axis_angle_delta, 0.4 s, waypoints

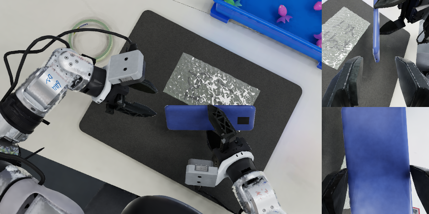R 264 8 89, 54 74 -40, 36 22 91, 75. L 239 117 132, 18 -83 -53, -86 -40 33, 37. Camera 98 25 990, 16 8 -98, 46 -89 0

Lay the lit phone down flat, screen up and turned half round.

right position: -0.4 0.1 0.6; rotation: 0.35 -0.87 0.35 5.1; gripper: 3.3
left position: 0.9 -6.1 -2.9; rotation: -0.95 -0.18 -0.27 0.9; gripper: 3.8
